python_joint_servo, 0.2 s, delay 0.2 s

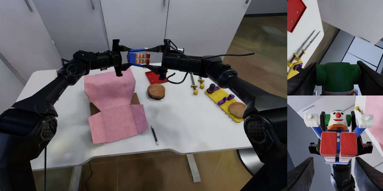R joints 5 103 -82 93 53 13, 461 -58 273, 50 85 -17, -48 11 -87, 50. L joints -15 118 -106 -74 39 -34, 535 6 231, 58 -75 -32, 49 0 87, 49. Camera -15 -10 607, 65 -5 -76, -7 -100 0
right.servo_j([0.092, 1.801, -1.430, 1.616, 0.923, 0.234])
right.gripper.move(0.050)
left.servo_j([-0.259, 2.062, -1.857, -1.291, 0.673, -0.588])
left.gripper.move(0.049)

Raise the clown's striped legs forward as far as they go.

right.servo_j([0.113, 1.859, -1.493, 1.593, 0.908, 0.278])
left.servo_j([-0.259, 2.062, -1.857, -1.291, 0.671, -0.589])
left.gripper.move(0.007)
